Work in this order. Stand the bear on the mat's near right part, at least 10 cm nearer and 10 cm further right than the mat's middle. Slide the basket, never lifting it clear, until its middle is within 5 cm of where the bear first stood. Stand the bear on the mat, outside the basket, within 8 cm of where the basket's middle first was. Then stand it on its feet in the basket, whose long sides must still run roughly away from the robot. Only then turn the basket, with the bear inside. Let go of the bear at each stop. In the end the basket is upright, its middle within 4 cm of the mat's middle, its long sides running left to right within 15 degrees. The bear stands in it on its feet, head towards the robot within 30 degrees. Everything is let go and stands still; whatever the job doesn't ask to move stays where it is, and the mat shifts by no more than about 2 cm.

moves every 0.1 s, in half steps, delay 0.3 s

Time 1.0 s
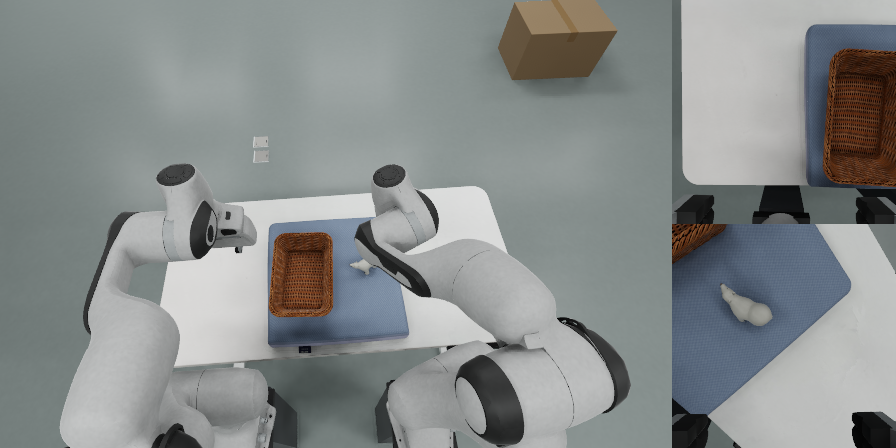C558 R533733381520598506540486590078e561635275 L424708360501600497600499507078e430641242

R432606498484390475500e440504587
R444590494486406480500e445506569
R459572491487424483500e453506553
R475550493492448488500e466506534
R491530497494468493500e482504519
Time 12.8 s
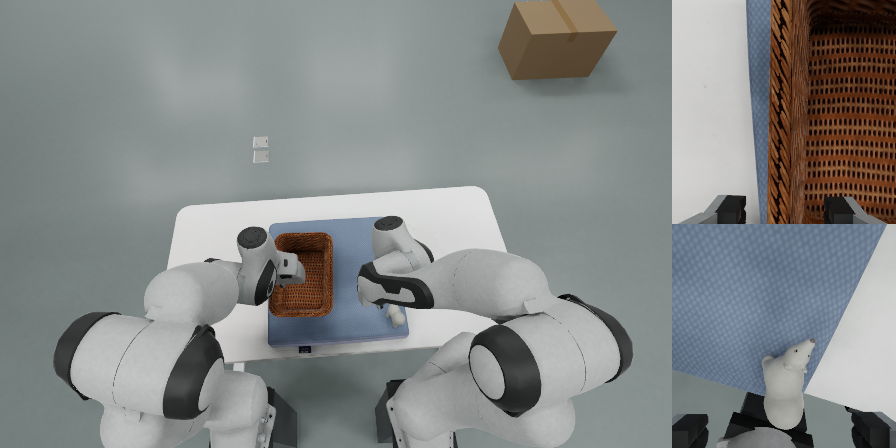C558 R536759347512594469591502541077e570635278 L447765360501600500600499502040e432633279

R555420514511508500500 L494506504499502502494
R563418515511510500500 L494502504499502502495
R571412516513512500500 L494502504499502502494
R575410515515514501500 L494502504501502503495
R574416514515512501500 L494502504501502503494
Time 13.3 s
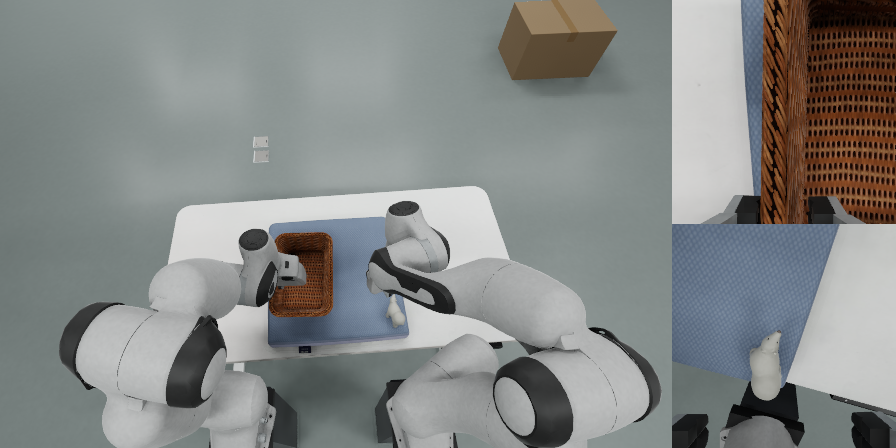C558 R542747351509596473593502536077e576639267 L448767360501600500600499502026e432633282

R574416512515512501500 L494502504499502502494
R577418511515512501500 L497502503499500502494
R573424510512512502500 L497502503500500500494
R577422511512512502500 L497502501500500500495
R579420510513512500500 L497502501500500500495
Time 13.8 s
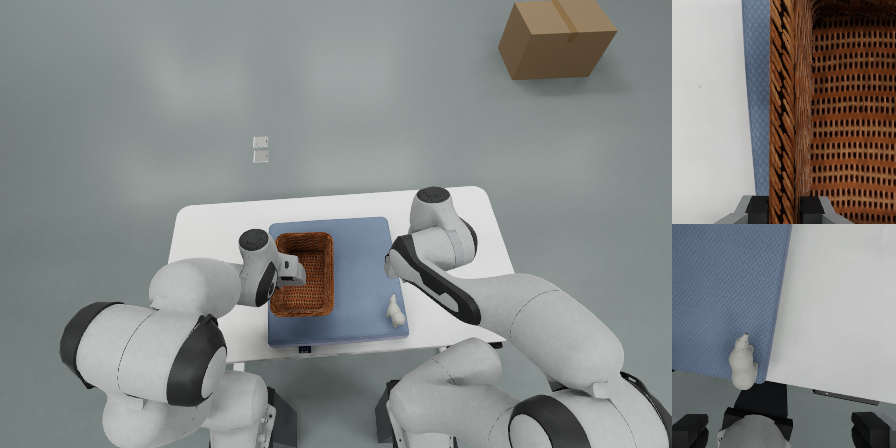C558 R553734355504598481597501526077e579643256 L447768361500600500600500501016e432633282

R576424509513510500500e507528453 L497502501500500500507
R578422509513510500500e505526457 L512500509
R580420508513508500500 L524500515
R576424507511508500500 L534498519
R578422508509508499500 L549498524
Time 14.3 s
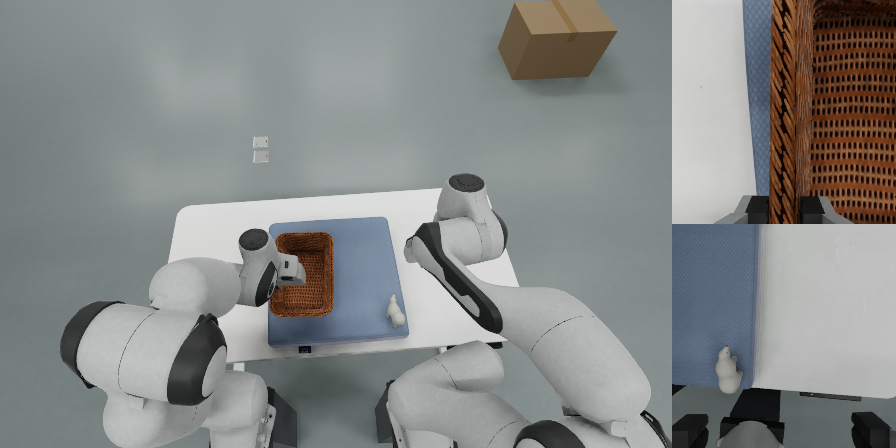C558 R564722359501599490599501515077e580647248 L447768361500600500600500501016e432633283

R578420508509508499500 L562498527
R576424507507506498500 L565498526
R575426504505506498500 L579498529
R573430504505504498500 L589498531496502499500
R556448497 L600498530
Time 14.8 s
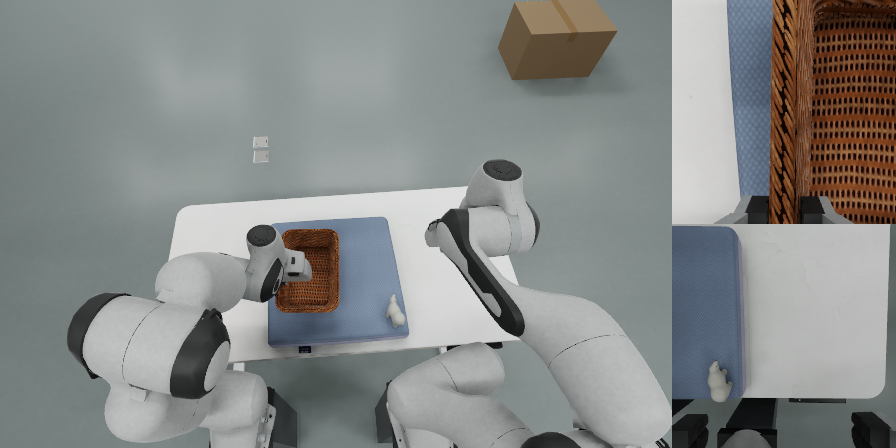C558 R575710363499600498600502507077e581649245 L453767365500600501600500501016e433634286

R541464494 L604500530
R528480489498496495500 L607500527
R520486486496496494500 L602500523
R520488486496496494500 L578498514
R519488488496496494500 L567498508
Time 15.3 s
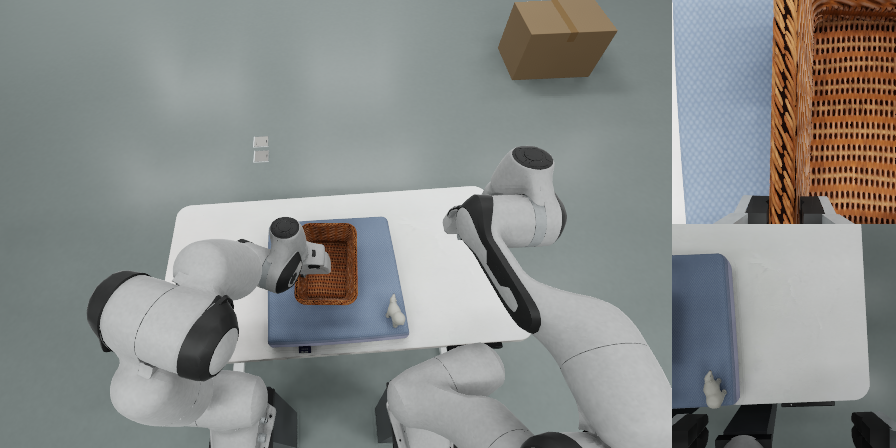C558 R581702365498600502600502504077e580649244 L469767371501600502600499500016e435635294

R516488491 L558498504495502502500
R511490493 L555498501
R504494495 L554498499
L544498497
L538498495
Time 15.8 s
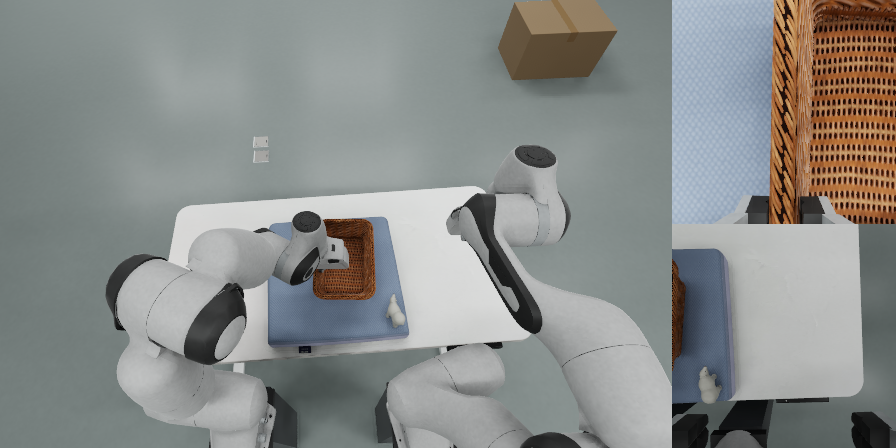C558 R584701364499600500600501505077e580649244 L480767374501600502600499499016e437637300

L532498495
L532498493
L532496493
L532496493
L531496492
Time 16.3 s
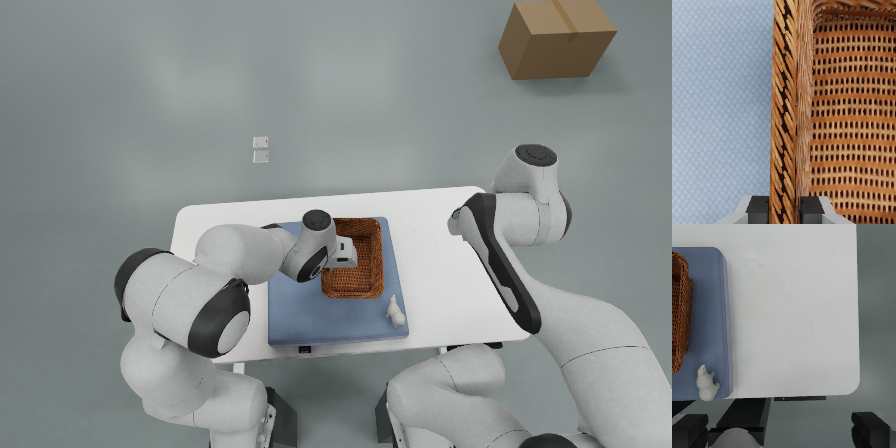C558 R584701364500600500600500506077e579649244 L485767375501600502600499499016e438638302

L524496492
L521496491
L516496491
L512496490
L512496490
